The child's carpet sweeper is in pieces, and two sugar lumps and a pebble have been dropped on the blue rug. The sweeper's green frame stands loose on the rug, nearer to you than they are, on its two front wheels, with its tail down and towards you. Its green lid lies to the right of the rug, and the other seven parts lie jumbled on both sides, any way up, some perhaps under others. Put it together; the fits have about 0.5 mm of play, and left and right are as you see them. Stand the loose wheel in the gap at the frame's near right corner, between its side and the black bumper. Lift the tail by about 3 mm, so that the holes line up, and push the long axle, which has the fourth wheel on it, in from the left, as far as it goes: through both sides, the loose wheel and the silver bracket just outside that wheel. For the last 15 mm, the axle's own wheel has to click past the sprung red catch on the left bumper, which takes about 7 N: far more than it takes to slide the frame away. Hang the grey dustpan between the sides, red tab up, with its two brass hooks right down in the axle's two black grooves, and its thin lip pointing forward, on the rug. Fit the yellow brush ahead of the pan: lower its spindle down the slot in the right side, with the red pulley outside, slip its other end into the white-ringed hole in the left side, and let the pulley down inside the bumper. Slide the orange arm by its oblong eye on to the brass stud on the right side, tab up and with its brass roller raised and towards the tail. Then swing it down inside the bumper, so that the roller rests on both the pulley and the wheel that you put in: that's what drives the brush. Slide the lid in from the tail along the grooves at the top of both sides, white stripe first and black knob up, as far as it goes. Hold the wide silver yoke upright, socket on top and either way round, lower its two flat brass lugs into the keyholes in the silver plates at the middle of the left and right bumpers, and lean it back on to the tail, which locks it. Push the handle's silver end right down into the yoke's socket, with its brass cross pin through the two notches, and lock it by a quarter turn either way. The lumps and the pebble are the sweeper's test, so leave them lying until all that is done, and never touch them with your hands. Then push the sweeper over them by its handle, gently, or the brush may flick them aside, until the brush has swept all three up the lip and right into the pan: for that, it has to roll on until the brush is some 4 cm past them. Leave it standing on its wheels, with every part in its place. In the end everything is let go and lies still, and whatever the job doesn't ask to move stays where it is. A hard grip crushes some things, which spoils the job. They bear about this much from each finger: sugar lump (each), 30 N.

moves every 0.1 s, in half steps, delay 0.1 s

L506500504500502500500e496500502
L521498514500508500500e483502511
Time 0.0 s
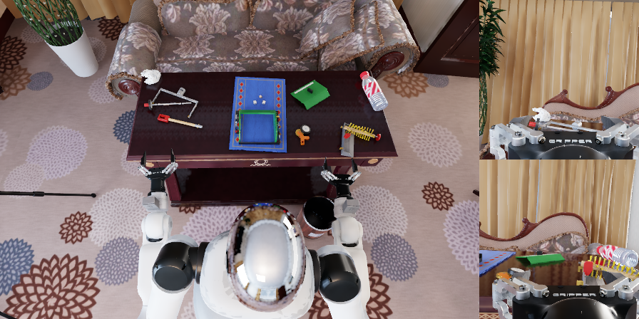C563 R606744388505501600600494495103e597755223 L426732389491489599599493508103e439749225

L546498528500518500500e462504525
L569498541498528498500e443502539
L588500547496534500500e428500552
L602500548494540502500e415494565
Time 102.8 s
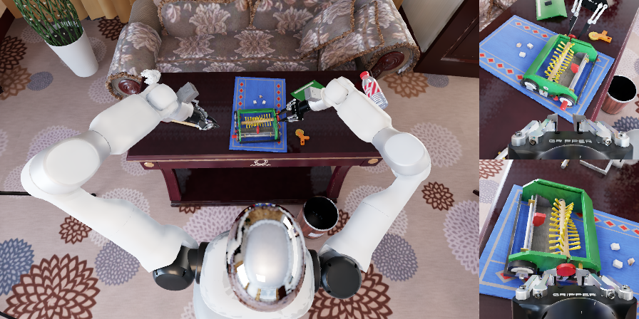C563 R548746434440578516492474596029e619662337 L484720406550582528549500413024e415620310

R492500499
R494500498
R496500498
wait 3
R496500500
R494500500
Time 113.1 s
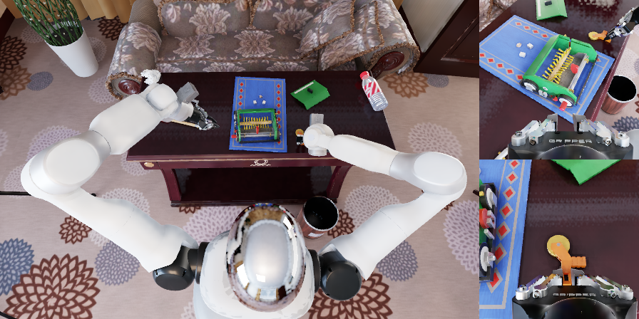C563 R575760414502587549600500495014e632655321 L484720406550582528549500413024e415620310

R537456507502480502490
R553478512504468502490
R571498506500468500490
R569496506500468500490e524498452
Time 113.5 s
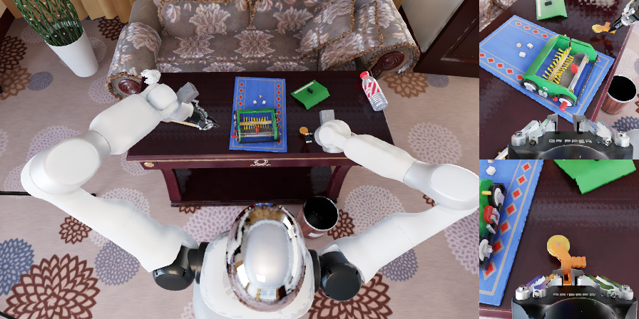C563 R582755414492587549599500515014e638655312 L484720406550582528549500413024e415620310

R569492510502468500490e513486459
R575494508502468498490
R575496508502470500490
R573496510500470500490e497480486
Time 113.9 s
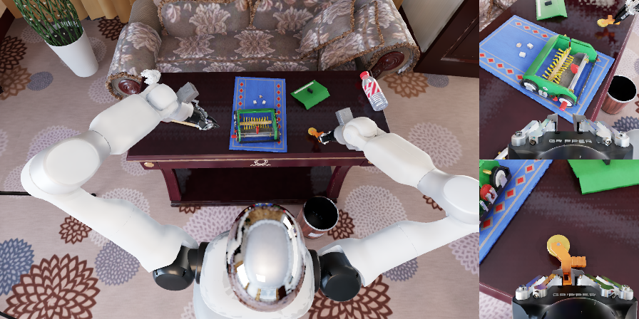C563 R593754414480587545591501540014e642655304 L484720406550582528549500413024e415620310

R573494510500468500490e482464501
R579492512502468496490
R579494510502470498490
R573496510502468498490
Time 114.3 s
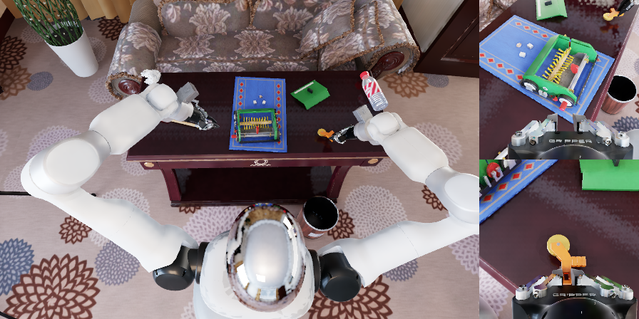C563 R605754414468587538578501562014e641653303 L484720406550582528549500413024e415620310

R575498510502468498490e483494534
R575498510502468498490e481500540
R579498510502468496490
R577498510502468498490
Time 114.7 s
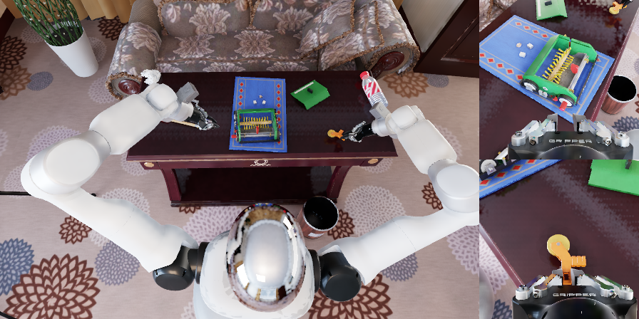C563 R616754415460586530562501579014e638653308 L484720406550582528549500413024e415620310

R571498510502468498490
R563496513502472498490
R549496514502482496490
R537504513502488498490
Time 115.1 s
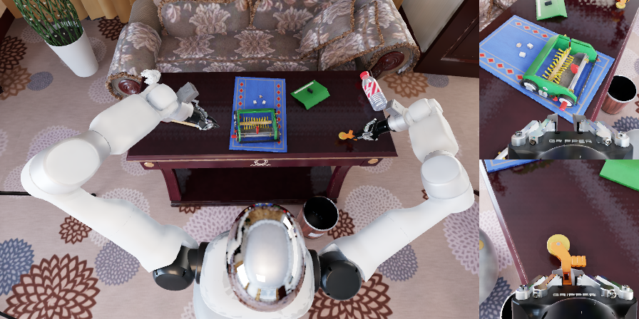C563 R629754415454586519540501592014e636660318 L484720406550582528549500413024e415620310

R525510508502488500490
R523516506502490498490
R517510507502492498490
R511504507
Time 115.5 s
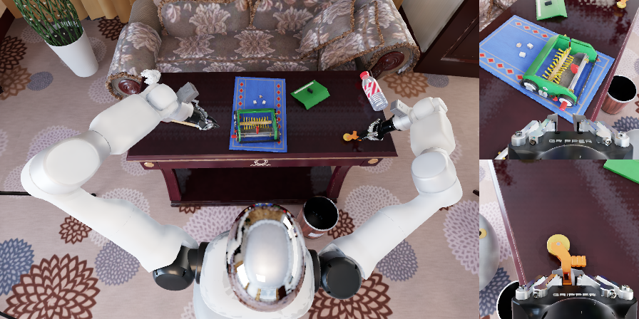C563 R634757415453587516533501594014e634664323 L484720406550582528549500413024e415620310

R506506505
R502508504
R500510504
R500508504e491504511
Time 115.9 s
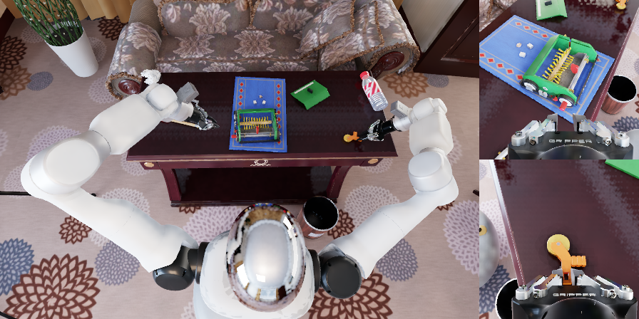C563 R635759416453587515531500595014e634667325 L484720406550582528549500413024e415620310

R500504504e491500511
R504500502
R504496504
R502496504
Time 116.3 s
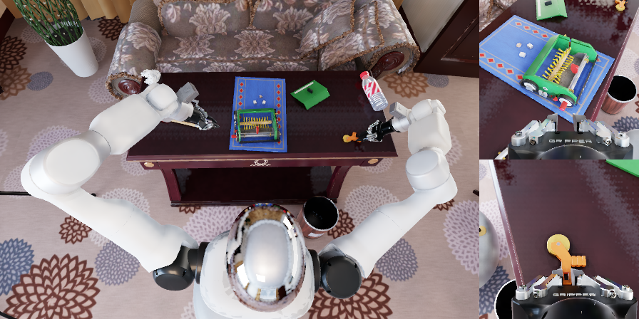C563 R635760416452587515531500595014e633667326 L484720406550582528549500413024e415620310

R502496504
R502496504
R502498502
hold
R500498500500498500514
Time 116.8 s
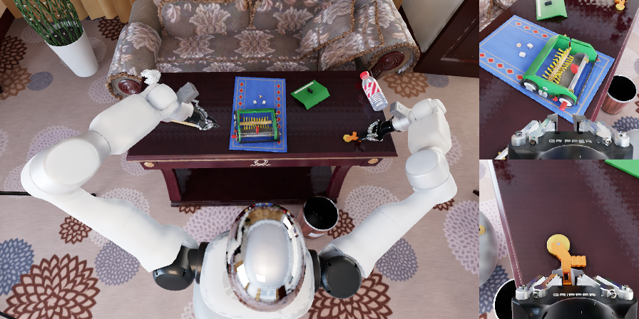C563 R635760416453587516531500595014e633667326 L484720406550582528549500413024e415620310

R500498500500498500510
R500500502500500500508
hold
hold
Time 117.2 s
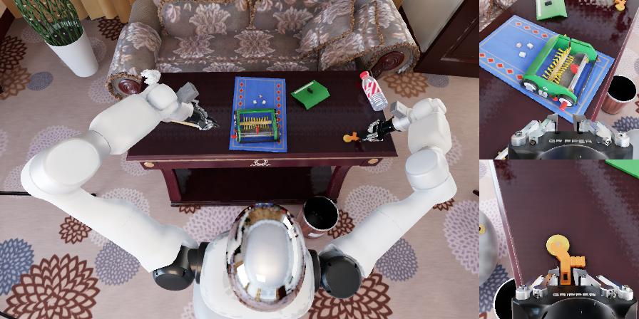C563 R635760416453587515531500595022e633667326 L484720406550582528549500413024e415620310

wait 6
R500500500495500486500
R502502498490500473500
R498498498489498465500
R500500496489498465500
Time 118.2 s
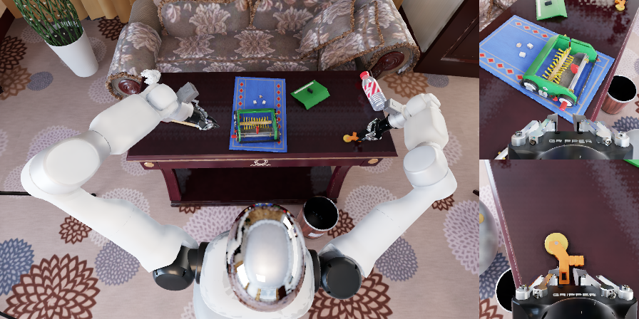C563 R636760417464593512531500595022e629662328 L484720406550582528549500413024e415620310

R500500494487498467500
R502500494487500467500
R504500496489500465500
R502500496489498465500
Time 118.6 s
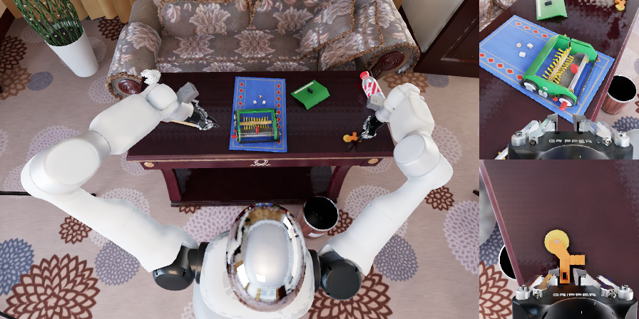C563 R636760416488599504532500595022e621653332 L484720406550582528549500413024e415620310

R502502494487498467500
R504502496487500467500
R506500498489500465500e431486536
R504502496487498465500e427490536
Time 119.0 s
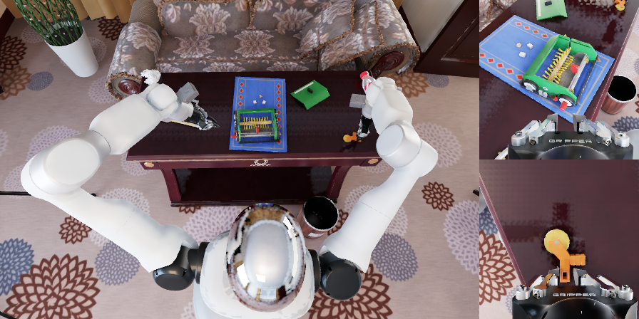C563 R637760416512599496532500595022e609649337 L484720406550582528549500413024e415620310

R505502492487498465500
R507502493487500465500
R506502496487500465500
R506502498487500465500
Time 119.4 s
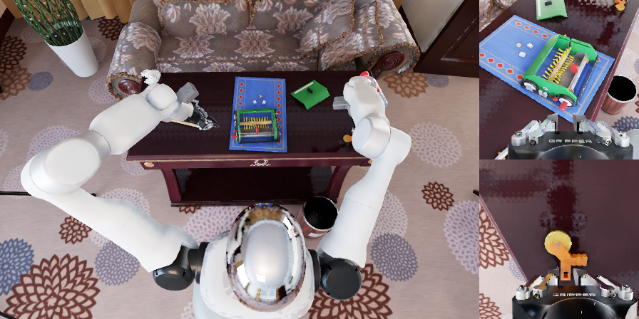C563 R637760415536592488532500595022e595649345 L484720406550582528549500413024e415620310

R508500497489500465500
R508500497489498465500
R506500498487498465500e450544528
R506500498487500465500e454552528
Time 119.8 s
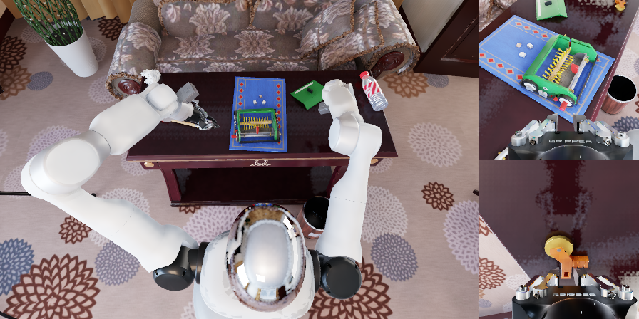C563 R638760415558579480531500595022e583654351 L484720406550582528549500413024e415620310

R500504502494500480478
R500502504498500494478
R504498500500500500487
R506498500500500500488
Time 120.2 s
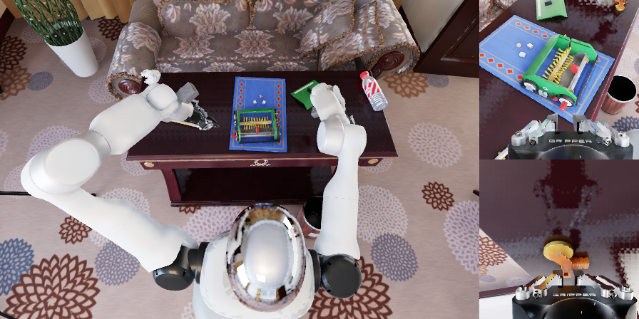C563 R638760415567571477531501595014e578660354 L484720406550582528549500413024e415620310

R504498498500500500488
R504498498500500500488
R504498500
hold
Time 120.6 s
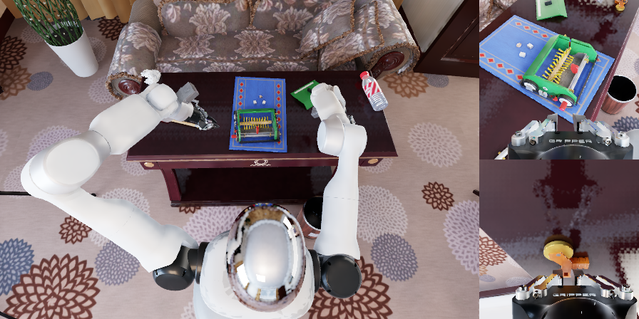C563 R638760415567571477531501595014e578660354 L484720406550582528549500413024e415620310

hold
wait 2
R494474502504498502490
R486450505506494505490
R465456511513486515490
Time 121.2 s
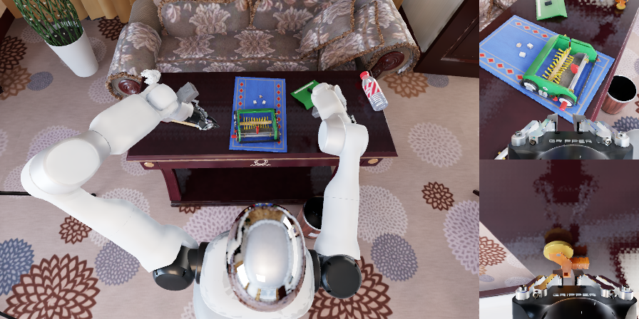C563 R638757415567571479530500595014e579657352 L484720406550582528549500413024e415620310

R447480514520480520490
R438494507518478523490
R438496507518478523490e556436445
R439494509520476524490e564446445
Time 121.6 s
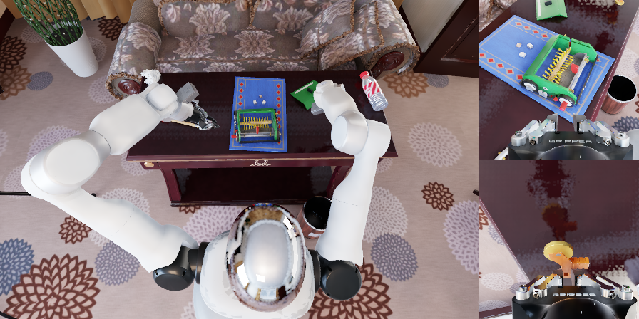C563 R629752419558581499517489598014e584641343 L484720406550582528549500413024e415620310

R437494509520476524490
R437494509518478525490
R437496511518478525490
R439494511520478522490
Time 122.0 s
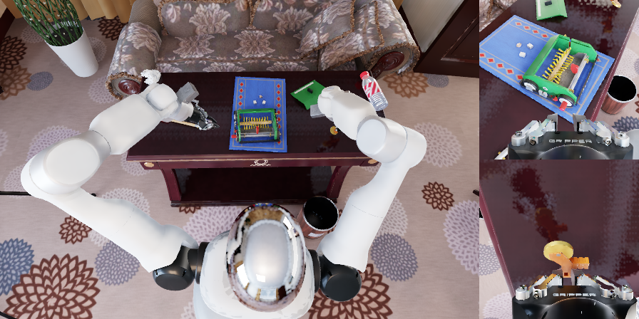C563 R618751422543588520504476597014e596633333 L484720406550582528549500413024e415620310

R439492511520476522490
R439492511520476522490
R441492511520478522490
R439492511520478522490
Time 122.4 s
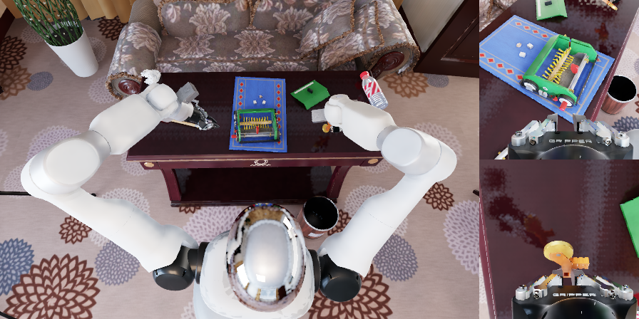C563 R607749426524589539493462592014e607630324 L484720406550582528549500413024e415620310

R439492511520476522490
R441492511520476522490
R441492511520478522490
R441490513520478522490e538518479
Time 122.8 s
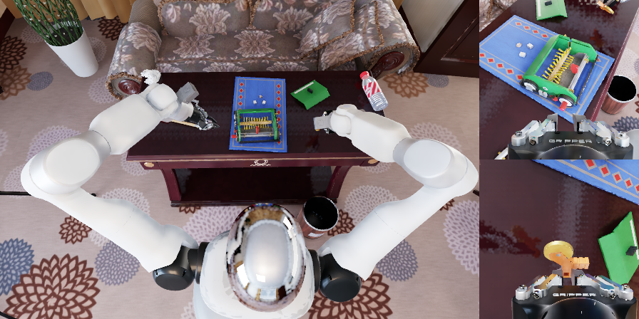C563 R595747429502584554486447583014e617632317 L484720406550582528549500413024e415620310

R441490513520478522490
R445492512520478522490
R447496510520478522490
R445496510520478522490
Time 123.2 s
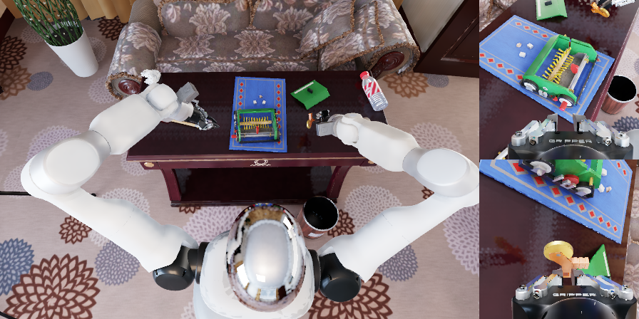C563 R583744432479573565483432571014e625637314 L484720406550582528549500413024e415620310

R443494513520478522490
R443494513520478522490
R447492514520478522490
R447492514520478522490
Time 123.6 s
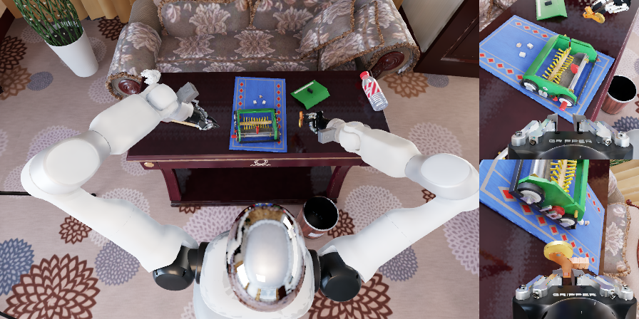C563 R571742435457558570484419557014e630645315 L484720406550582528549500413024e415620310

R449492516520478522490
R449494516520478522490
R449494518520480522490
R453498516518482521490
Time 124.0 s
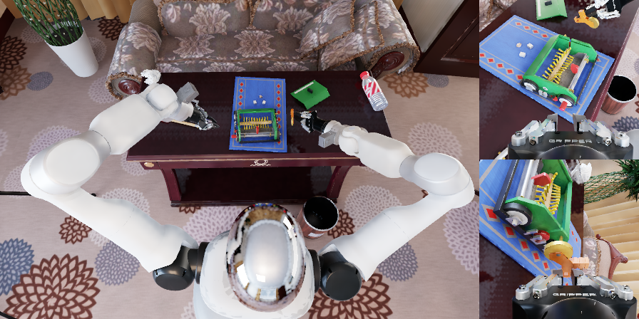C563 R560740437438538568490410542014e632655320 L484720406550582528549500413024e415620310

R457500514515484517490
R465500513513486513490
R481502510506492505490
R491510507502498502490
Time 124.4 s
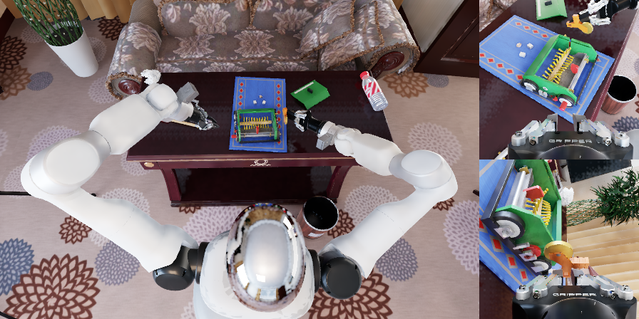C563 R553740439427524564496405532014e631663326 L484720406550582528549500413024e415620310

R490512503
R488518499502498502490
R490514501
R490514503
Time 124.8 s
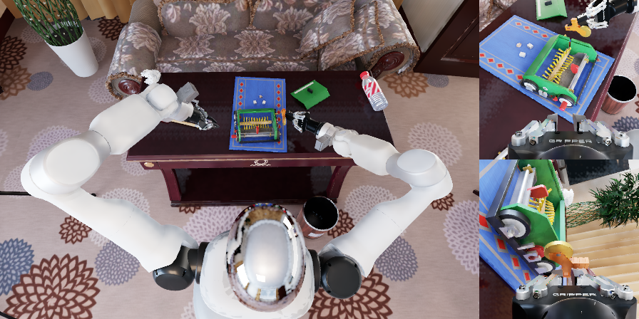C563 R552742440426523564497405530014e630665328 L484720406550582528549500413024e415620310

R490512503502498502490
R490512501
R494510500
R494502500
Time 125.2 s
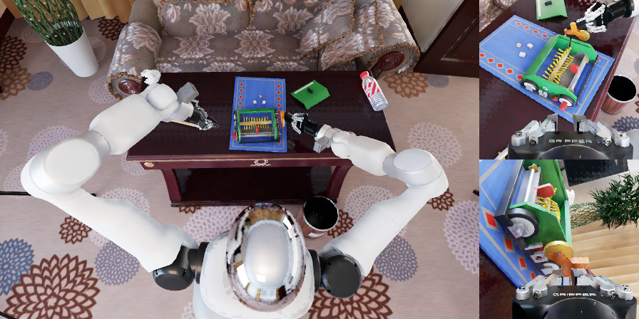C563 R551745440426522564498405530014e629667330 L484720406550582528549500413024e415620310

R496498502
R496498502
R494498502
R496498500
hold
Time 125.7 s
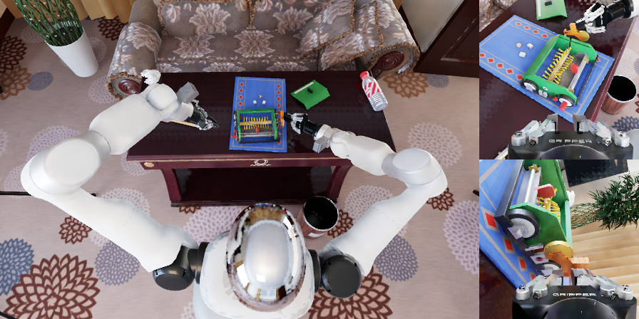C563 R550745440426521563498405530014e629668330 L484720406550582528549500413024e415620310

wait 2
R496500498
R492500499
R490498497
R490498497502500500490
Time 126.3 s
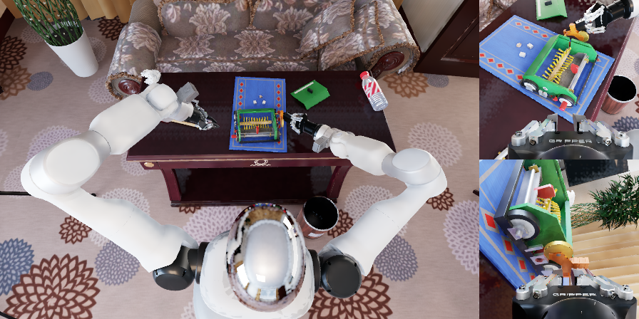C563 R550745440426521563498404529014e629668330 L484720406550582528549500413024e415620310

R492498499
R494498498
hold
hold
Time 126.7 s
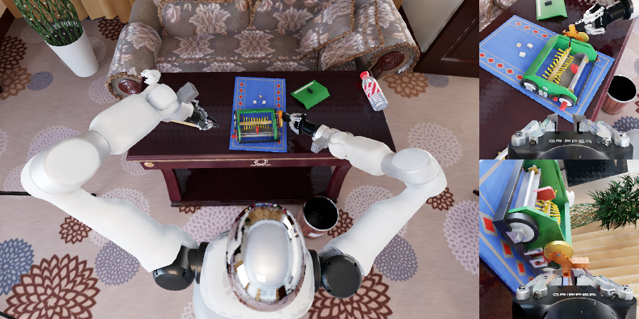C563 R549745440426521564498404528014e629668331 L484720406550582528549500413024e415620310

R494500498
R492500499
R488500499
R488500499
R492500499
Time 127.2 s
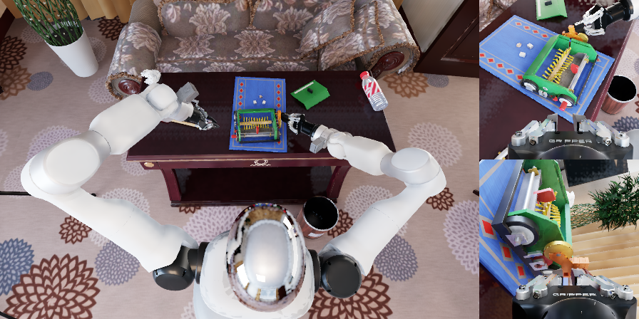C563 R547745440426521564497404528014e628667331 L484720406550582528549500413024e415620310

R494500498
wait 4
R496500500
R492500501
R488500499
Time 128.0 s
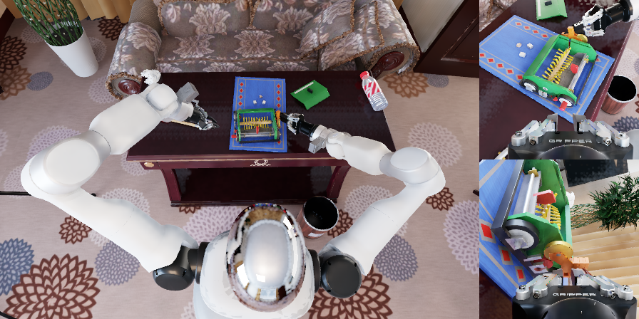C563 R546745439426521564497404528014e628667332 L484720406550582528549500413024e415620310

R488500499496498500490
R492500499506498502490
R498498500518500501490
R500502500520502502490
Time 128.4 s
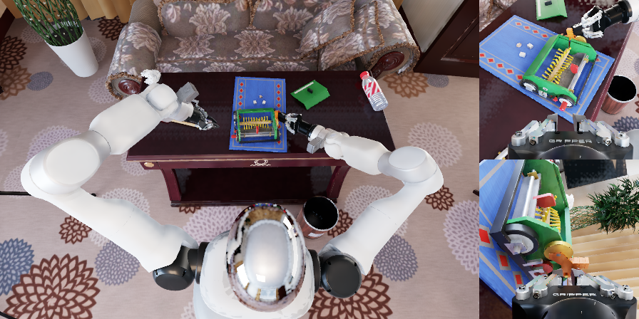C563 R544745439425518564498403525014e627668332 L484720406550582528549500413024e415620310

R498500498520500502490
R500500500516500501490
R502500502514500501490
R500500502514500501490
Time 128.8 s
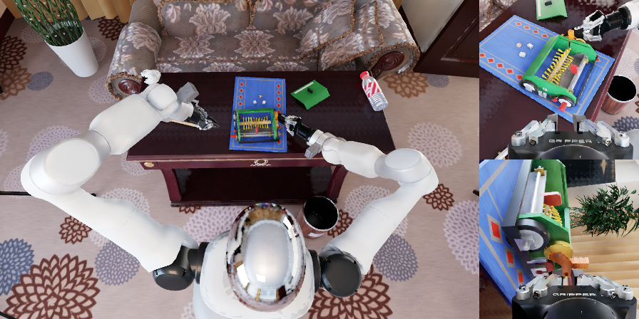C563 R544745439425509566499401512014e627673334 L484720406550582528549500413024e415620310

R502500502514500501490
R500500500514500501490
R500500502516500501490
R500500502510500501490
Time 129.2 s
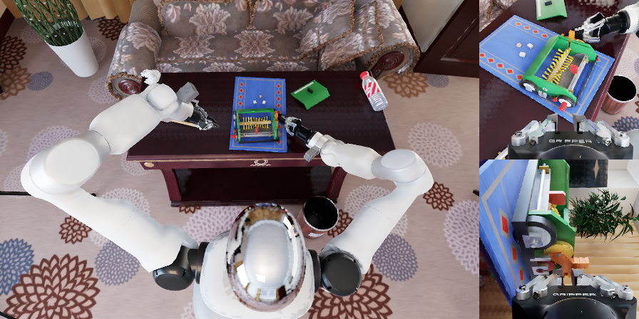C563 R544745439425502567499400502014e627677335 L484720406550582528549500413024e415620310

hold
hold
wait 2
R502500500500500500514
R502500500500500500509
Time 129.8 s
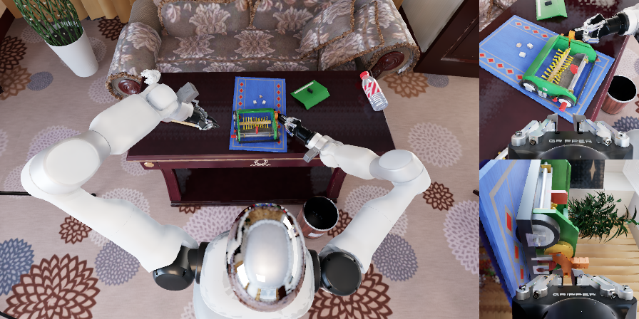C563 R544745439425499567500400499014e626678336 L484720406550582528549500413024e415620310

R500500500500500500507
hold
hold
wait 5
R522500480 L509526507502514494500
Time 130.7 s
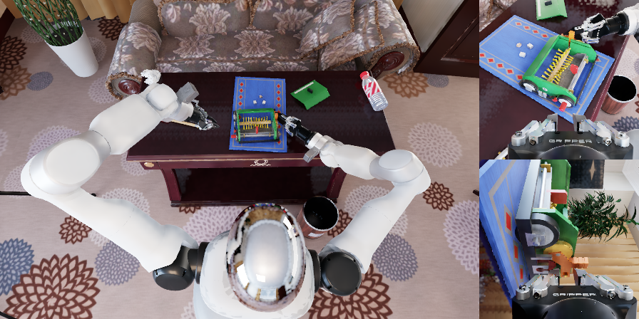C563 R544744439425499567500400499022e627678335 L484720406550582528549500413024e415621310

R545500460 L515554515503526488500
R538502471 L505546512501514492500
R535504491488506505500 L507540515501514490500
R542500501479510510500 L518550519505524486500
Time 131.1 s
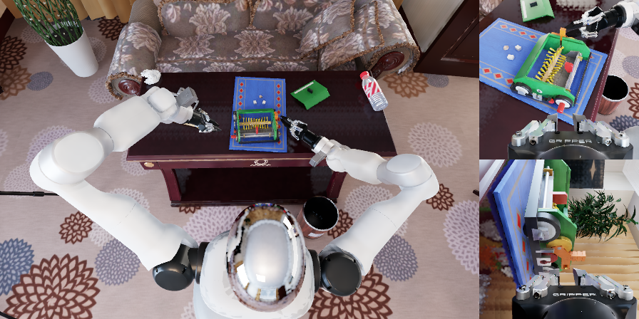C563 R550745435426500567500400500022e631677331 L486728408558578522536499407024e414626317

R536498501485510507500 L505546514501514492500
R525500512483510509500 L507540515503516492500
R524502524473512514500 L518548521505526488500
R520496518485508509500 L505546514501516492500
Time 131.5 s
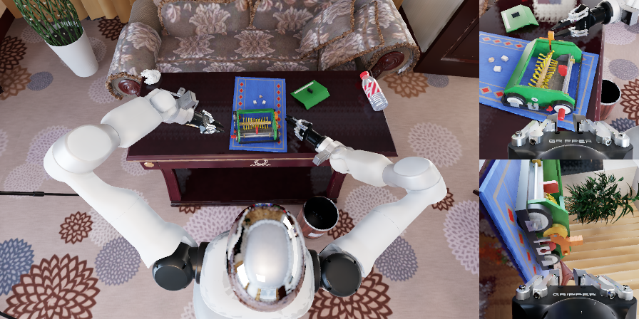C563 R556745436430504571507401512022e633675328 L489735411566574516524500403024e413633325

R520492518485510509500 L505542518503514492500
R528500526475514514500 L516548521505524488500
R518494519485508509500 L505546514501516492500
R518494521483508509500 L499514514
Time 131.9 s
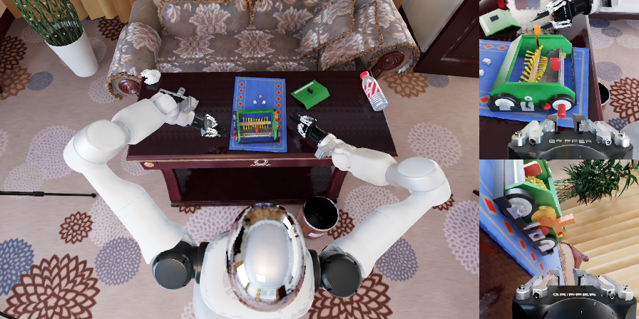C563 R561746441436511576517406528022e634673326 L492747413573568505508499400024e415644336

R528500528473514514500 L501494508
R533494533473516516500
R533494533473516516500
R535496535471516516500
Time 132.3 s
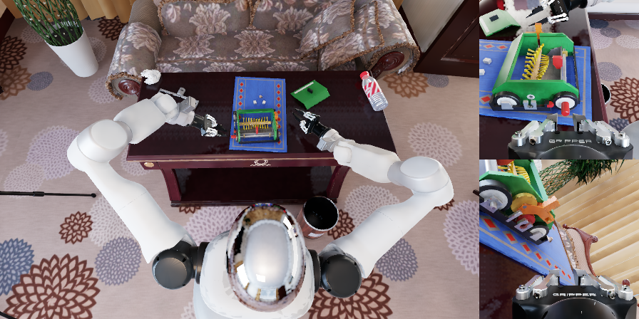C563 R567747446442520579530415543022e634670325 L492748414574567505507500400024e415646338

R533492535471514516500
R533492535471514514505
R533492537473516514505
R531492538473516514500
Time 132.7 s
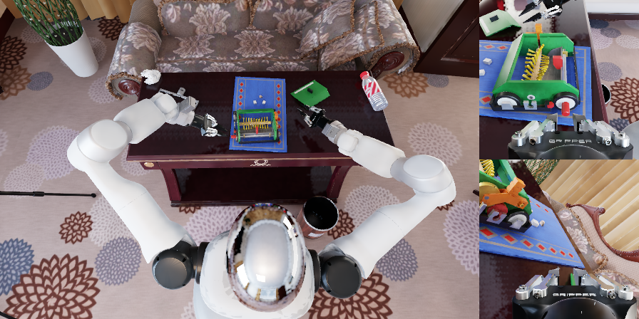C563 R574747453448532579545431557024e634668325 L492748414574567505507500400024e415646338

R533496535471516514500
R533492537473516516500
R533492537473516516500
R535496537471516514500
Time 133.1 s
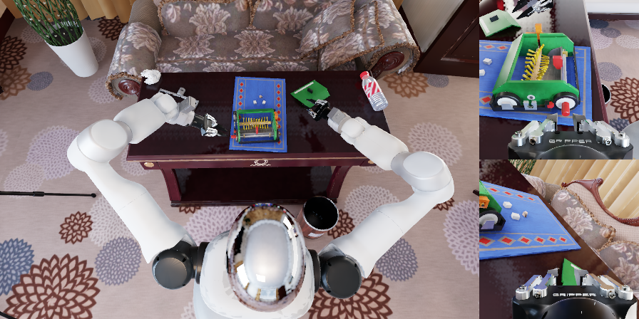C563 R580748459453543577559451564026e632667327 L492748414574567505507500400024e415646338

R535496537471516514500
R535494539471516514500
R535498537471516514500
R524496526485510509500
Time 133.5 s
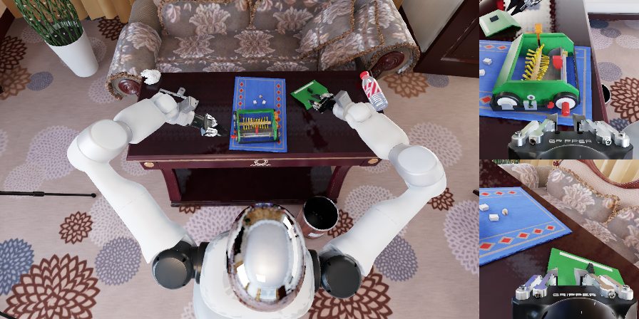C563 R586748466455555571571473566026e629667331 L492748414574567505507500400024e415646338

R522496522489510507500
R522504520481510510500
R520498524483510509500
R518494519492508505500
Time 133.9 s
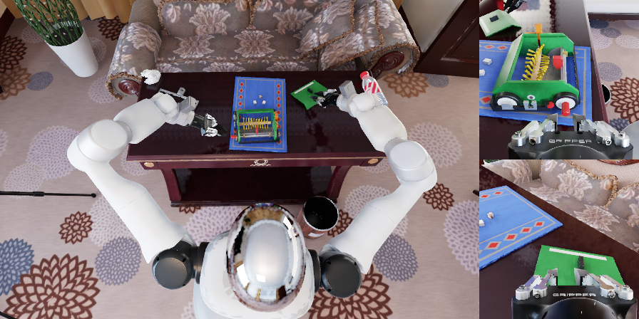C563 R590748470456561566576486563026e625669335 L492748414574567505507500400024e415646338

R513498513492506505500
R509502511490504505500
R511498515490506505500
R513498513490506505500
